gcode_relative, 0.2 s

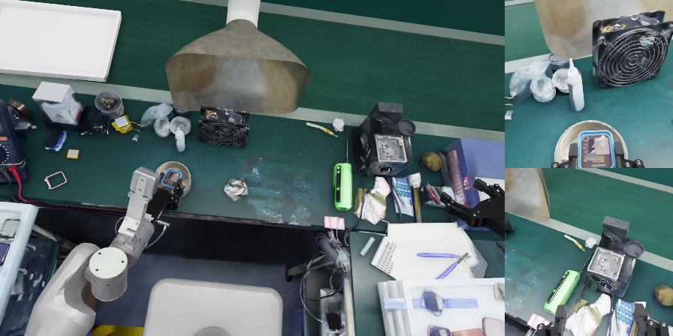R 359 -424 289, 75 33 -58, 42 -91 2, 70. L 400 139 75, 85 -23 -47, -26 -97 0, 37. Camera 148 15 847, 37 -8 -93, 6 -99 11

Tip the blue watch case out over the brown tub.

T2 G91 G1 X0.3 Y3.7 Z0.9 A-0.1 B0.0 C0.2 S25.9
